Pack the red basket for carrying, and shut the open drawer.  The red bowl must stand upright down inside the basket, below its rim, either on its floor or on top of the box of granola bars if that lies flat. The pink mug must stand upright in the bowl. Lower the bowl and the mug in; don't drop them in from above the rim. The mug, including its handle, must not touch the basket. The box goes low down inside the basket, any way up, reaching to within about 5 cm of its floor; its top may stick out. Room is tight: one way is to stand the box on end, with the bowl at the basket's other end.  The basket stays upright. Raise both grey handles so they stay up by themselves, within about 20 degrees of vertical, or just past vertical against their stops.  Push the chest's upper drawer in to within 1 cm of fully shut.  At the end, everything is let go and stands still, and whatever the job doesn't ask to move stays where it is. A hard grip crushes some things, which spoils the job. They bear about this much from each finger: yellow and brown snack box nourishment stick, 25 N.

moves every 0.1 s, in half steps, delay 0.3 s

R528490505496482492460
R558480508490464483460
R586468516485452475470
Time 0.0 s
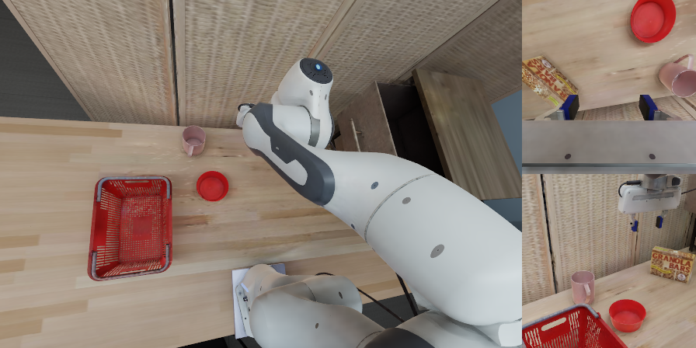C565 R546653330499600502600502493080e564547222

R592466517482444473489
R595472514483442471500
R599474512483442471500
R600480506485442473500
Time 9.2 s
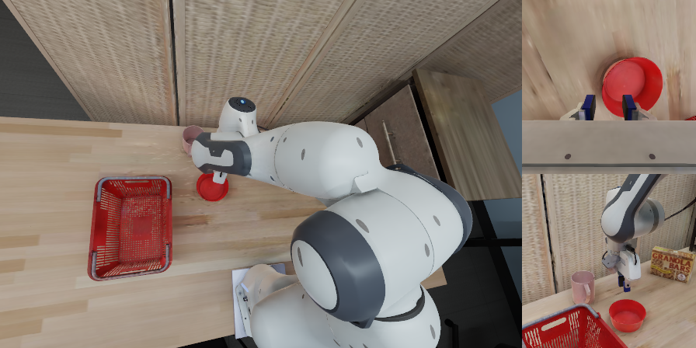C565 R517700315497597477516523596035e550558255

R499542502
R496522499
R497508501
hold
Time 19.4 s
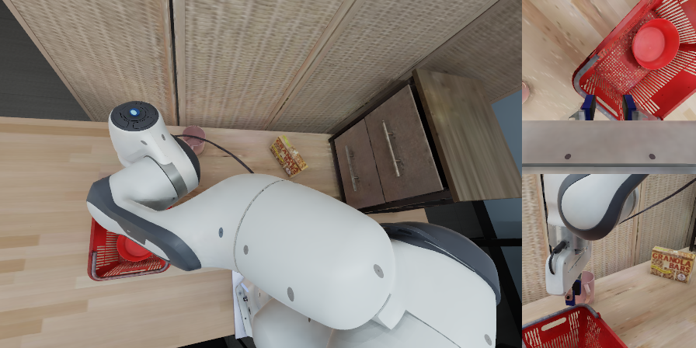C565 R470668293494599489569512571035e548550232

R534512567502564497500
R534514557501558496500
R528512551501548496500
R516508533501534498500
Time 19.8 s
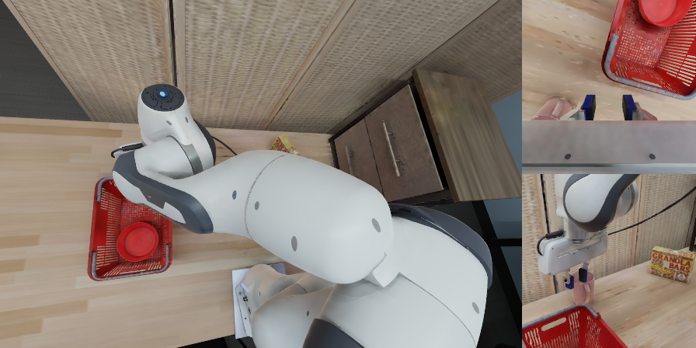C565 R478670308492599494595509529035e548551237

R512506525501524498500
R503504509500512500500
R499502504
hold
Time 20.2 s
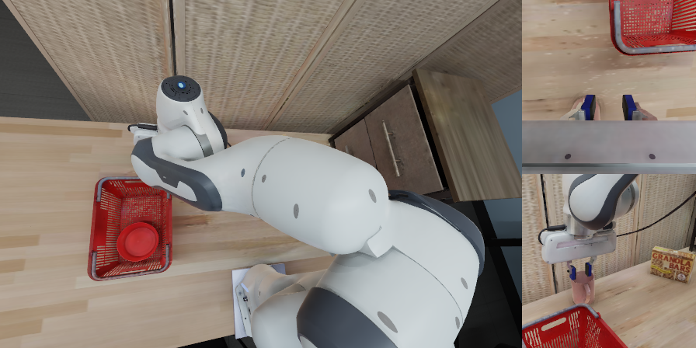C565 R483672316493600496600507502035e548552240

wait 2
R504502508500510500500
R512506518501520498500
R523510533501532498500
R529514542501540498500
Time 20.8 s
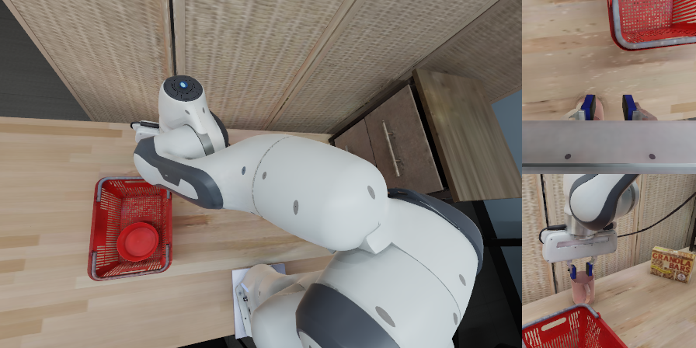C565 R483672317493600497600507498035e548552241

R540516554501552496500
R546520561502562494500
R545526562503566495500
R541530557502566497500
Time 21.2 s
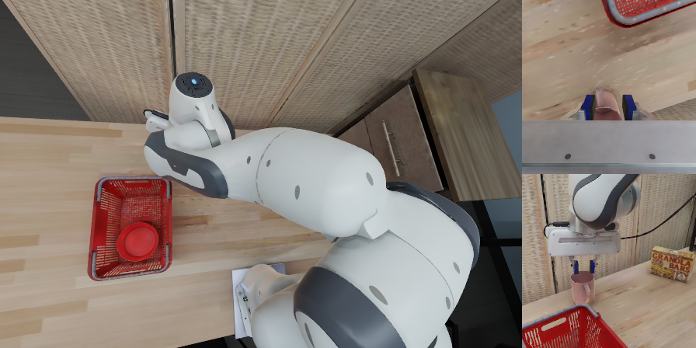C565 R490674325493600499594506468035e548553245

R531546540502544497500
R520556531501522496500
R505572513501510498500
R500574507
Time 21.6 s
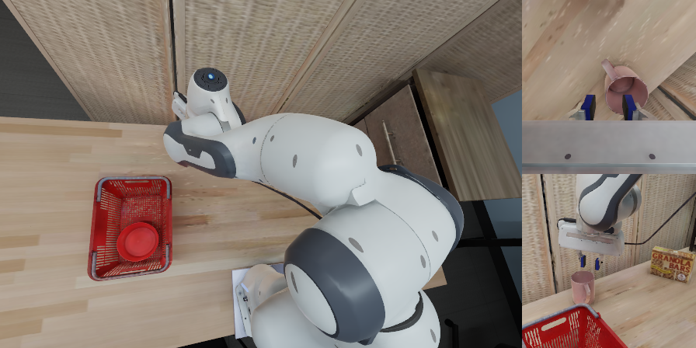C565 R499681336496600503572504431035e547557252

R497558501
R499542502
R501516503
R499504502
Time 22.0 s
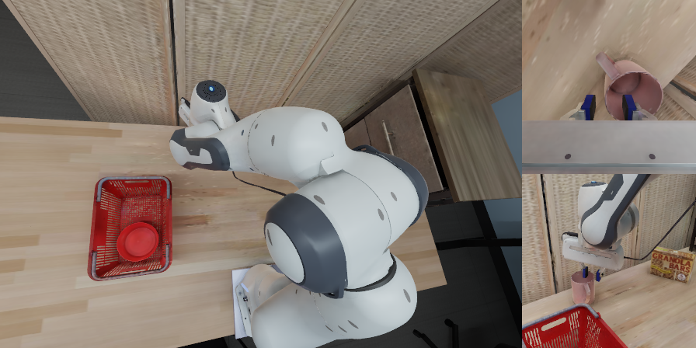C565 R500695337497600503569504428035e544562260

R499498502500500500464
R499498502500500500464
R500500500500500500479
hold
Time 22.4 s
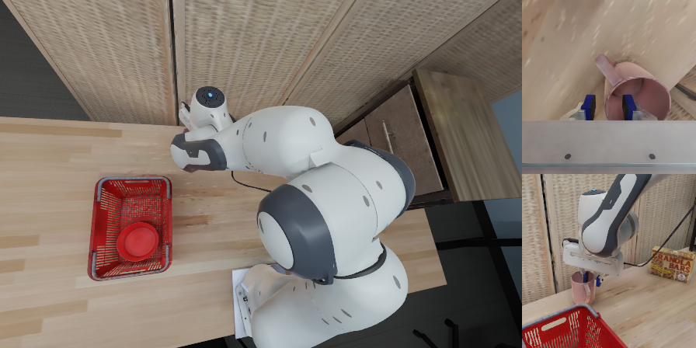C565 R500697338497600503569504428021e543563262

hold
hold
hold
hold
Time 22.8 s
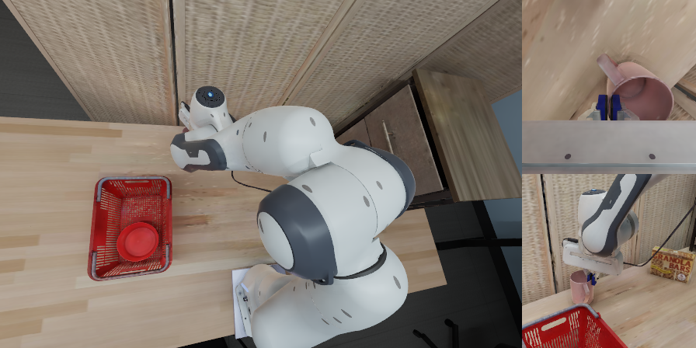C565 R500697338497600503569504428003e543563261

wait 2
R500484500
R502468501
R503424499
R502396497
R501380496
R501386496
R501394498
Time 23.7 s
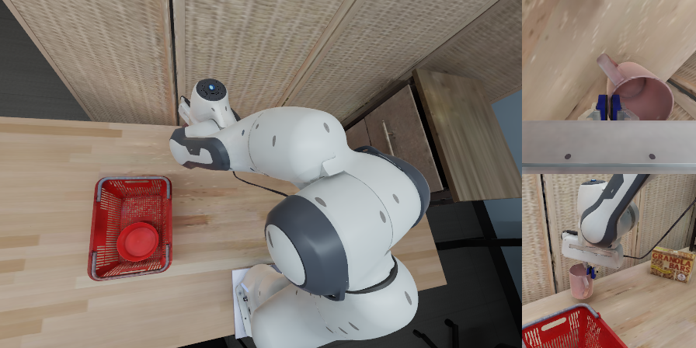C565 R500684339497600504569505428003e546559255

R501394498
R490408486498494499497
R483426476498488499498
R469456460498464499498
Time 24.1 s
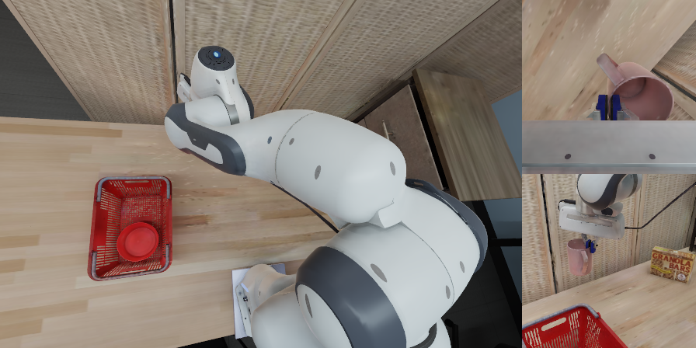C565 R500661338497600504569505428003e551552243

R463472451499440502498
R454488439499434502498
R452496436499434502498
R450500432498434499498
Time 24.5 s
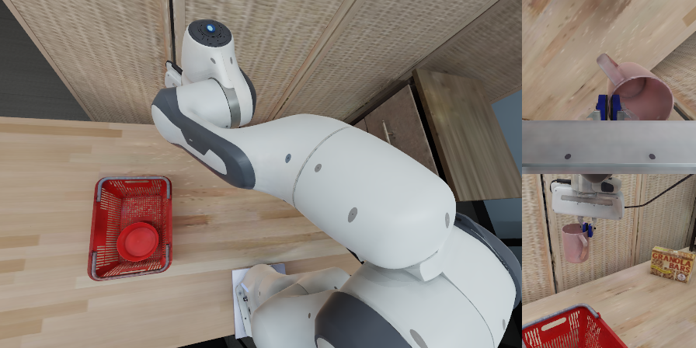C565 R494650331497600502586504449003e553549235

R450498432500434500498
R453496434500434500498
R455498431499434502498
R458500430497434501498
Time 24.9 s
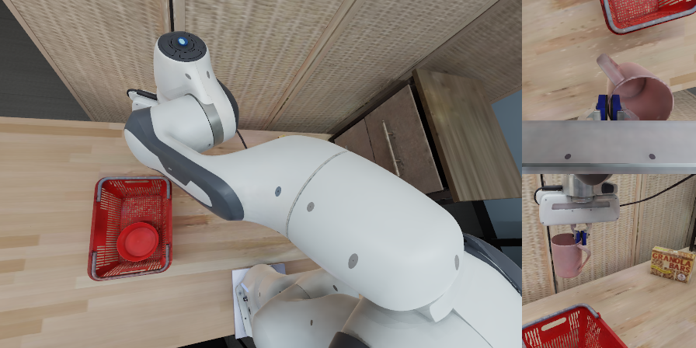C565 R483649317496600500600504498003e553548229

R459500428499434502498
R462496428500434500498
R466498426500436500498
R470498424500436500498
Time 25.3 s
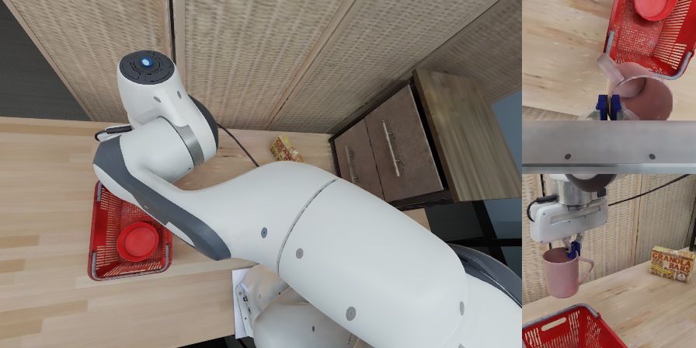C565 R473649302496600498588504547003e553548225

R472498425499434502498
R475498423497434501498
R477498421498434499498
R480500430500442500498
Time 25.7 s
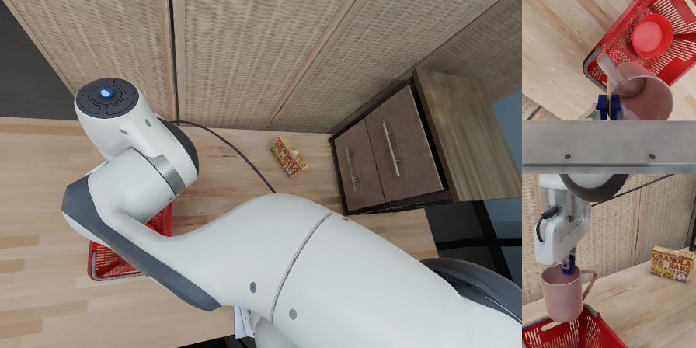C565 R466649286498600497555504584003e554547220

R483500440500452500498
R492500463499466502498
R494500474499478502498
R498498489500490500498
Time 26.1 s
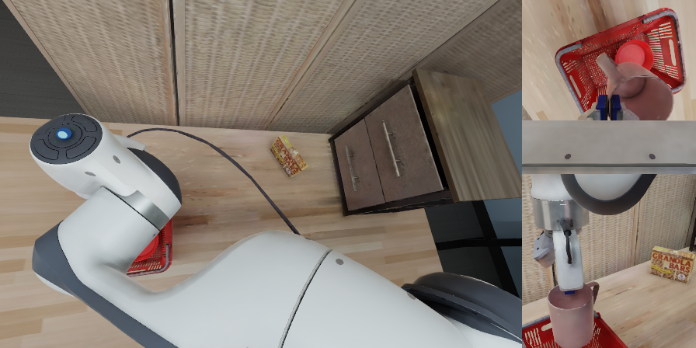C565 R461649272500600496513504599003e556547216

R499498494
hold
hold
hold
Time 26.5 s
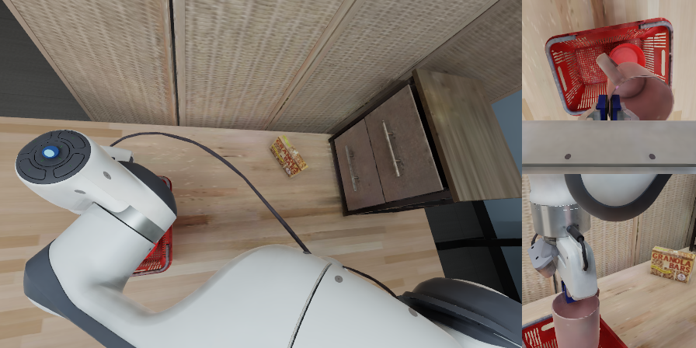C565 R460649268500600496503504600003e556547215

R497504493500492500498
R495508487500482500498
R489516473500470500498
R487520469500462500498
R486544474500478500498
R488564482
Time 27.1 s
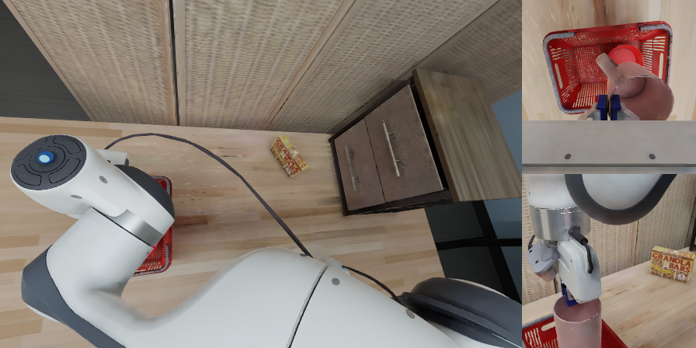C565 R459650265501600496490504599003e555547216

R493588493
R497592498
R499592502
R499594502
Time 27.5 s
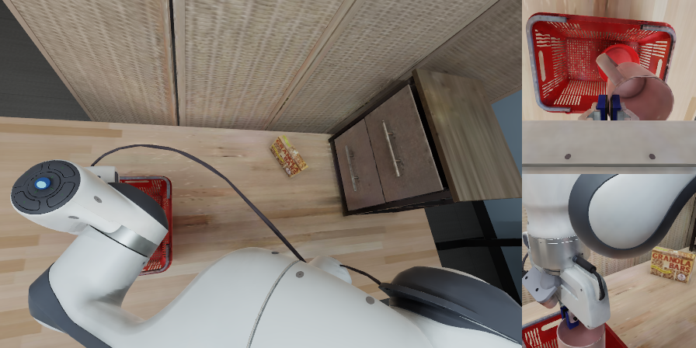C565 R457663261501600495481505598003e550548220

R497588501
R499582502
R498560503
R499544502
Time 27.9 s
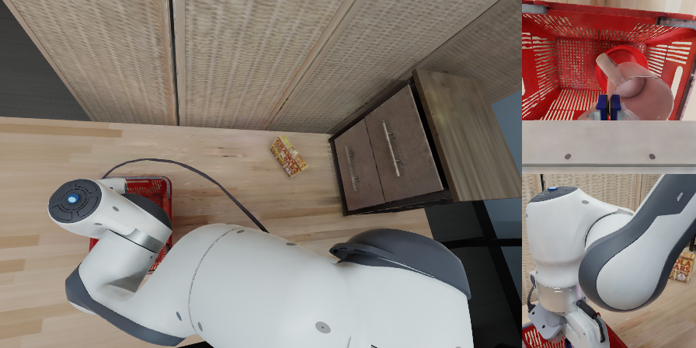C565 R458682261501600495481505598003e541551229

R497534501
R497536501
R497524501
R499508502
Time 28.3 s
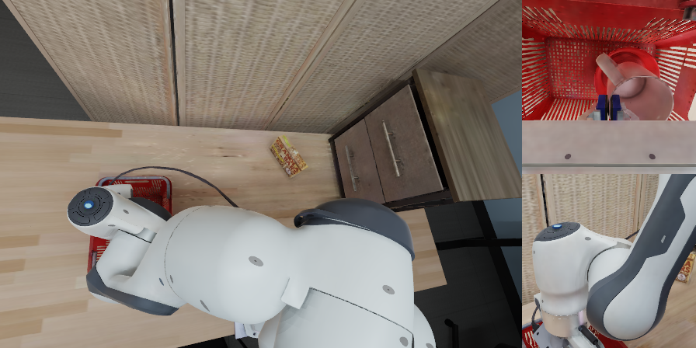C565 R458692261501600496481505598003e534555236

R499498497500500500533
R501500498500500500533
R501500498500500500523
R501500498500500500505
